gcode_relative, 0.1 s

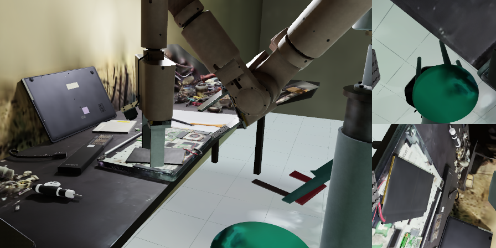R 397 186 123, 60 65 -46, 31 34 89, 82. L 438 413 121, 5 0 -100, 65 -76 3, 82. Camera 141 915 364, 39 -87 -31, -91 -41 0

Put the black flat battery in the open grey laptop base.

M2
